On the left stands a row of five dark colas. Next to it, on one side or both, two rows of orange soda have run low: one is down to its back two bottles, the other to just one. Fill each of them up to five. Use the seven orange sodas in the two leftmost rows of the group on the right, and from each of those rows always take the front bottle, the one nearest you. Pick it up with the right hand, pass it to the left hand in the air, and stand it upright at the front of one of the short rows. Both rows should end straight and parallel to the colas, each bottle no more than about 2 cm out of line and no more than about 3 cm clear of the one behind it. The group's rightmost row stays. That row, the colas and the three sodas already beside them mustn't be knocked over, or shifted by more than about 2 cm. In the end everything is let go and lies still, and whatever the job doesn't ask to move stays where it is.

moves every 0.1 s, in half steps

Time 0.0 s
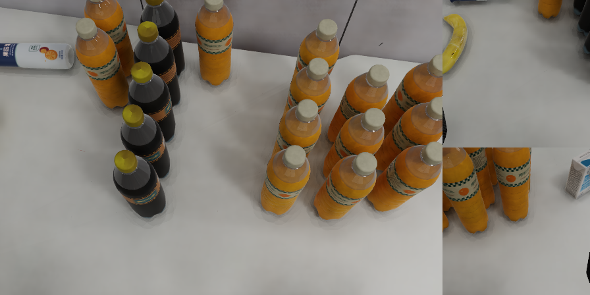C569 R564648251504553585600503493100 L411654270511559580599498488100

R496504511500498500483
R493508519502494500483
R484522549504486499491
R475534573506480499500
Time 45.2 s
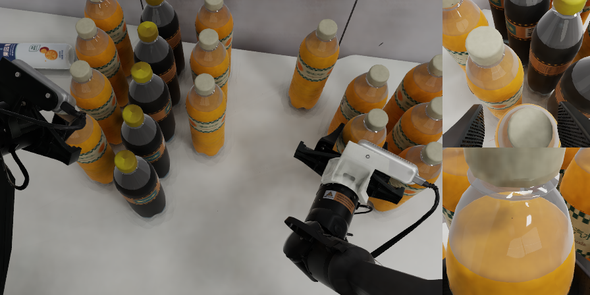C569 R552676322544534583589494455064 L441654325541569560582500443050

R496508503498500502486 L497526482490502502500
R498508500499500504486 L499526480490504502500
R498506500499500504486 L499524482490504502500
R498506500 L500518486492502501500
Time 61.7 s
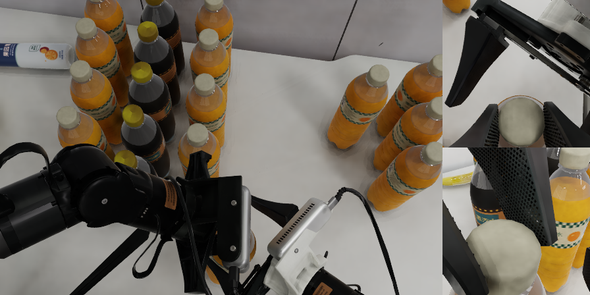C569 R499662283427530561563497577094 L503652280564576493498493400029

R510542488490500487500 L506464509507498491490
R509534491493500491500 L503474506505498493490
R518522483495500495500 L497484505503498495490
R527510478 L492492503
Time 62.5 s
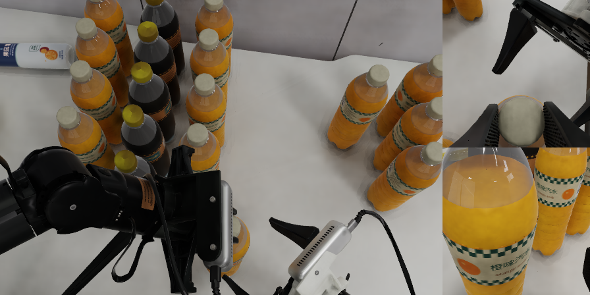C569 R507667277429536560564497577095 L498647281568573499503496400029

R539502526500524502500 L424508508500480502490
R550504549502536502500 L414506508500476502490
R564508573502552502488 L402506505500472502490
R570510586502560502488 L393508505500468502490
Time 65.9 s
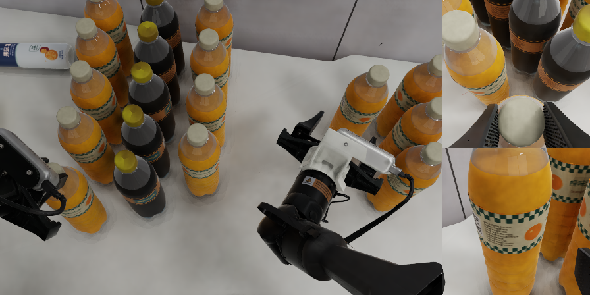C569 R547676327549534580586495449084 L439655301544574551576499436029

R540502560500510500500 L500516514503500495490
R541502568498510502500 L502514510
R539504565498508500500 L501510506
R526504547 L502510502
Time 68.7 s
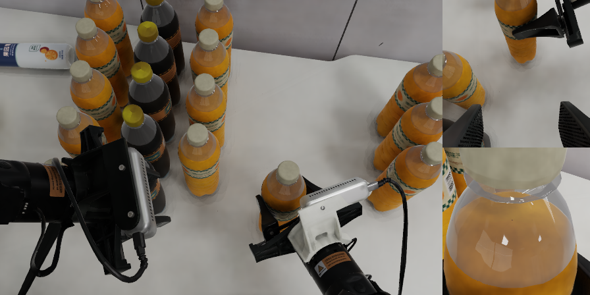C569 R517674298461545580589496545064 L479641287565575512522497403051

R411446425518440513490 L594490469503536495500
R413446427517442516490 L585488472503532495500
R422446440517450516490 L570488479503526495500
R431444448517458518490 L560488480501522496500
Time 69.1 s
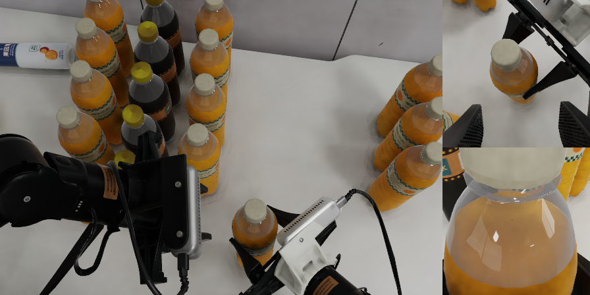C569 R507674285439546564572497570064 L492641283567575502505498400051

R446444466517470518490 L542490485501516496500
R458444480515480518490 L530492487499512496500
R469442495515490520490 L519492491499506496500
R474440502516494522490 L513492494
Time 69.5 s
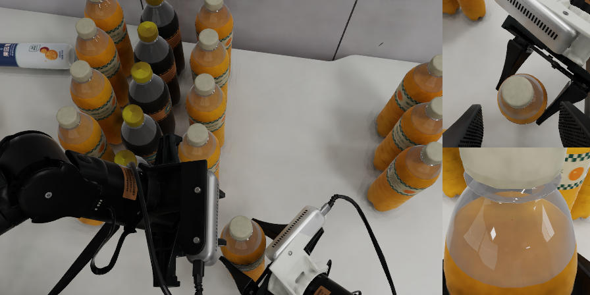C569 R503674281433547558564496577064 L495641282567574498500497400051

R479440507516496522490 L510492496
R479440507516498522490 L508492499
R481442509515498520490 L508492499
R481442509515500520490 L508492499
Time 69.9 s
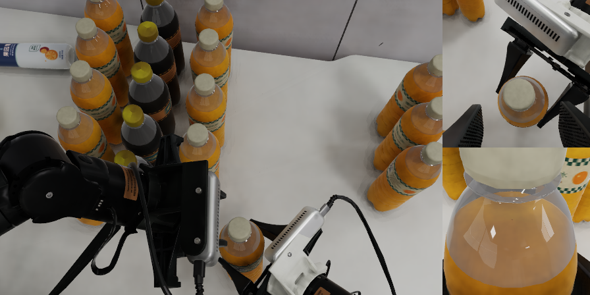C569 R503673280432545557563497578064 L496641282567574498500497400051

R483448511513500518490 L506492499
R487458508510500515490 L504494499
R491472507508500511490 L502498500
R493482507505500505490
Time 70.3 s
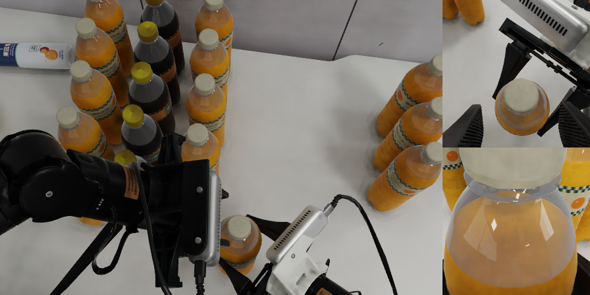C569 R501668281429538559563497578064 L496640282568573497499497400051

R497490505
R499496504
hold
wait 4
L508510499
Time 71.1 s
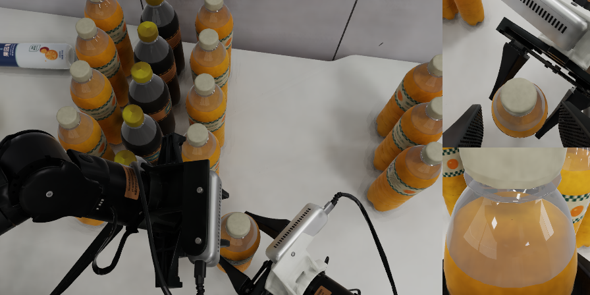C569 R501667282428536560563497578064 L497640282568573497499497400051

L514520500
L526536500
L535550501
L532546499
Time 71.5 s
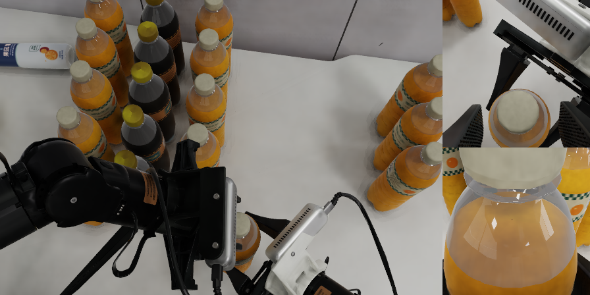C569 R501667282429537560563497578064 L501645281568573497499497400051

L524534500
L512518500500500500465
L504508501500500500465
L500504500498500500477
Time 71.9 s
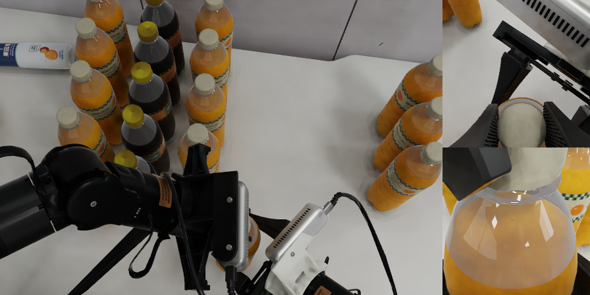C569 R501667282429537559563496578064 L503648282568573497499498400029

L500504498498500500487
L500504498498500500487
L500504498498500500487
R500500500500500502532 L500504498
R500500500500500502532 L500504498
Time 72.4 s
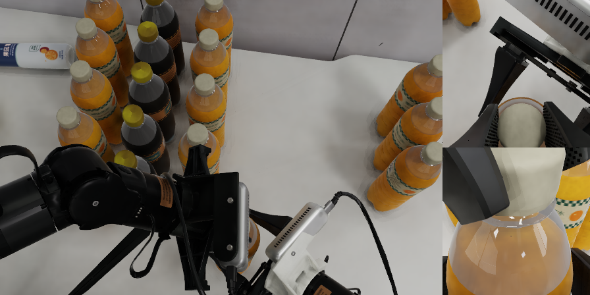C569 R500664282427533560563496578081 L503650281566575496498496400029

R502506498498500498523
R508536489490500489505 L505476503503498493490
R510542488488500488500 L507464509506498489490
R511536490490500489500 L507464509506496489490
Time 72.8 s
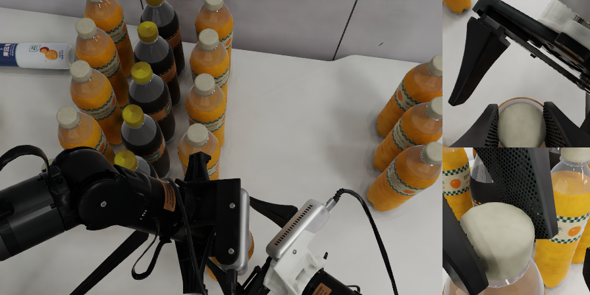C569 R499663283427532561563496578094 L502653280565576494497495400029

R509530491493500493500 L507470507505498491490
R518522483495500495500 L503480508503496493490
R526514476 L499492506502494498490
R535504468 L489502508500486500490
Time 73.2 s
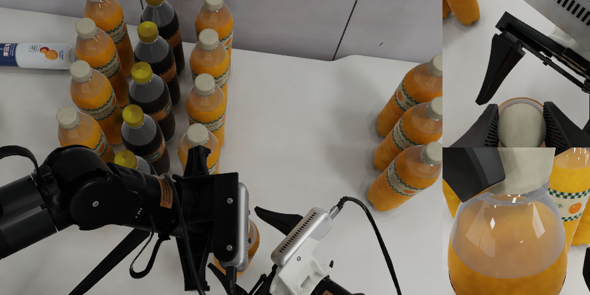C569 R503667280428536560563497577094 L503649282568574497500497400029

R541498465 L483508511500478502490
R536494474 L473514519500470502490
R529492481500502500500 L466518526501464504490
R535484488500508500500 L455520535501454504490
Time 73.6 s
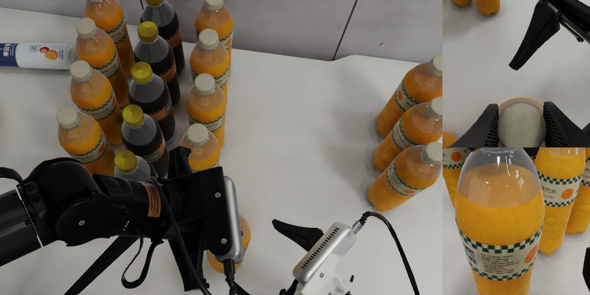C569 R508666276429535560564498577094 L499650284567574508516496401029

R545480491500514500500 L448518543502448502490
R553480492500516500500 L447516549504448501490
R553482492500516500500 L450514553504450501490
R543486493500514500500 L459512549504458501490
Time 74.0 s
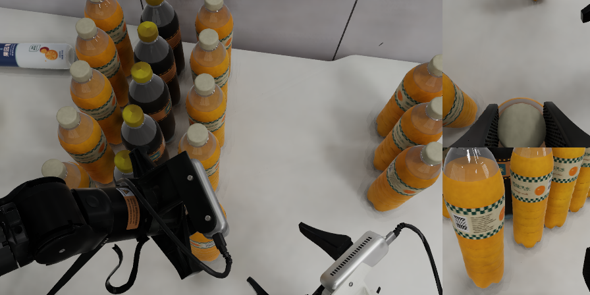C569 R516662275434535567570498571094 L491652290560575527544496410029

R531488493500510498500 L467510546506466501490
R520492497502506498500 L477510536506478501490
R514494498 L486508527506486501490
R508496501 L491506520506492499490
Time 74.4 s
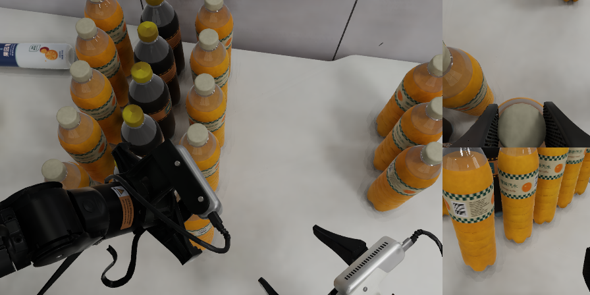C569 R520661274437536569573497568094 L487653294556575534556496417029

R504496499 L494504515506496499490
L496502513506498501490
R500494498 L496502511506500501490
R500496500 L498502511506500501490
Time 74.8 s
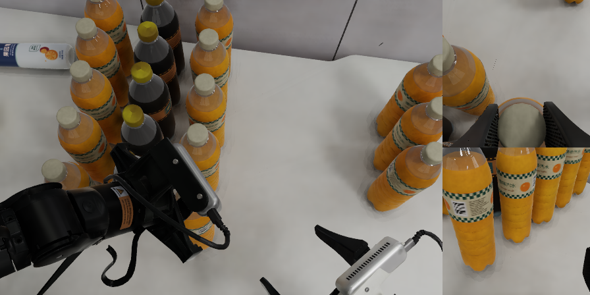C569 R520661274437535569573497568094 L487653295556575535557496418029

L498500511506502501490
L497500509506500501490
L499502506
L499502504
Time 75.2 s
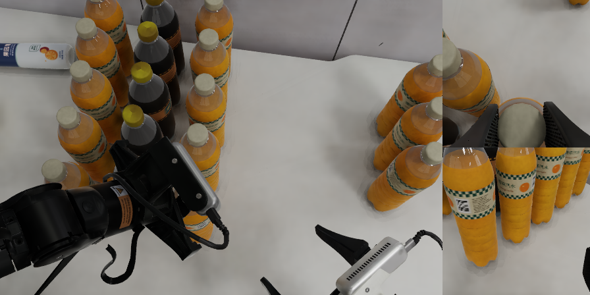C569 R520661274437535569573496568094 L487653296556574537557499418029

hold
hold
hold
hold
L502510502
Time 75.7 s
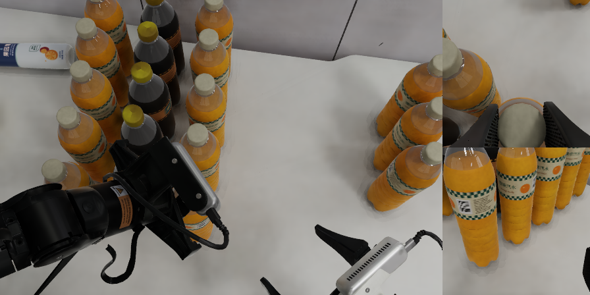C569 R520661274437535569573497568094 L487653296556574537557499418029

L505518503
L505524505
L503528506
L503524504
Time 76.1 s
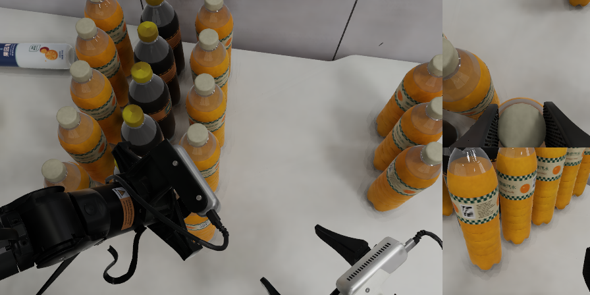C569 R520661274437535569573497568094 L487656296557573538557498418029

L501518504
L501510504500500502523
L501508504500500502523
L500510502500500502517
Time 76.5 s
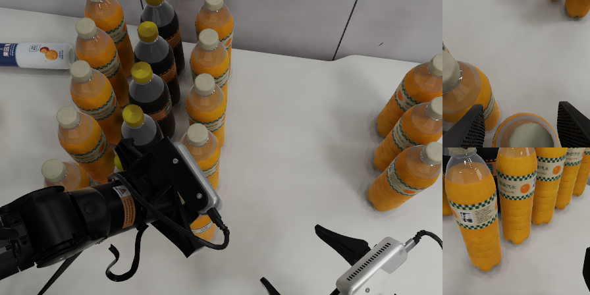C569 R520661274437535569573496568094 L489653297560569539556498417049

L489528498495500509500
L487534494494500511500
L487532494494500511500
L489528494496500511500
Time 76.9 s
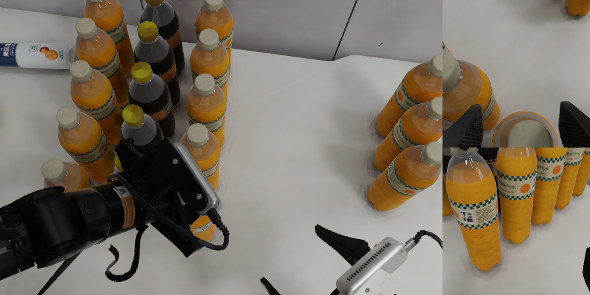C569 R520661274437535569573496568094 L488655297559571539556499417051

L491512495495500507500
L495494495
L484466488
L475442480
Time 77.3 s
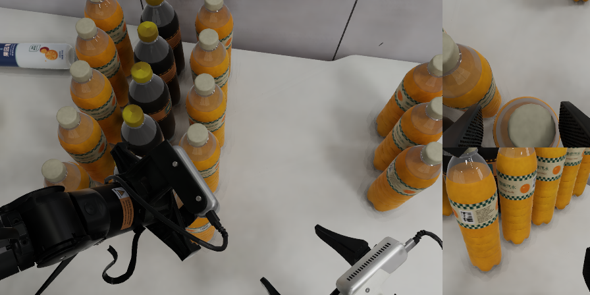C569 R520661274437535569573496568094 L486655296556574537557499418051

L454430467
L440430455
L440444453
L444462454
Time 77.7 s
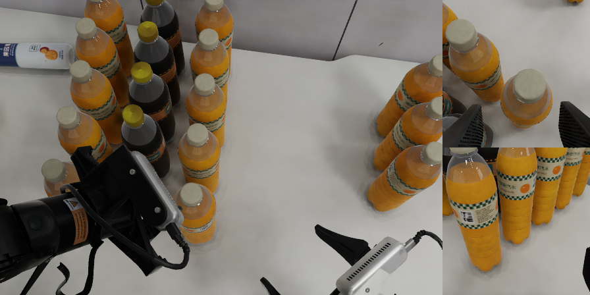C569 R520661274437535569573496568094 L477645290557573538557499418051

L460480466
L472488476
L486490486
L493492493
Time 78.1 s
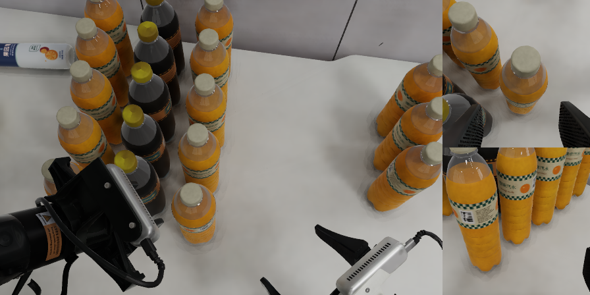C569 R520661274437535569573496568094 L472644286556573538557499418051

L497492496
L499492496
L499492496
L499492496
L500494498
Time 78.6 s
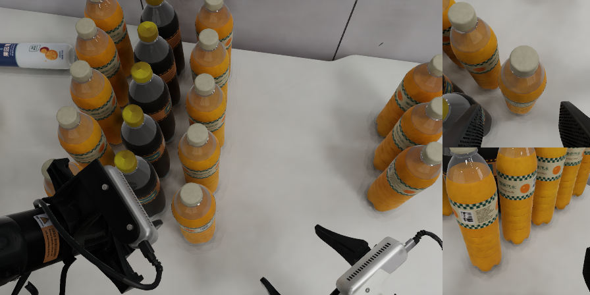C569 R520661274437535569573496568094 L472643286557573538557498418051

hold
hold
hold
hold
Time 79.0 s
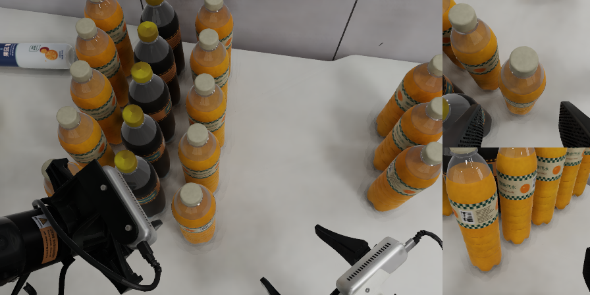C569 R520661274437535569573496568094 L472643286557573538557498418051

hold
hold
hold
hold
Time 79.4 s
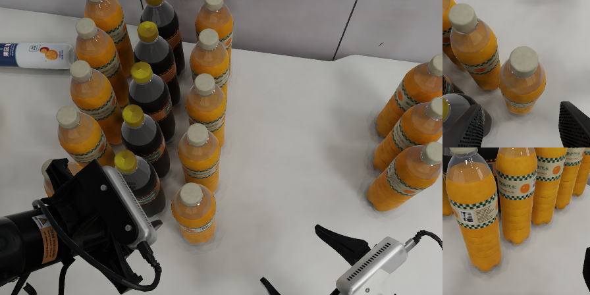C569 R520661274437535569573496568094 L472643286557573538557498418051

hold
hold
hold
hold
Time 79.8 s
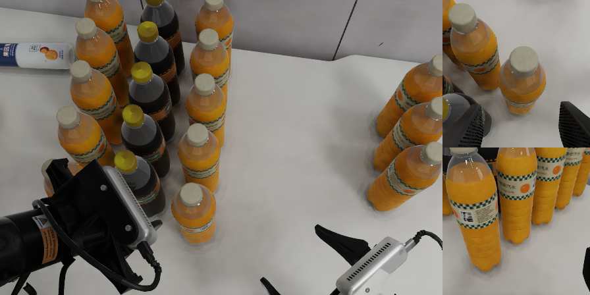C569 R520661274437535569573496568095 L472643286557573538557498418051

done
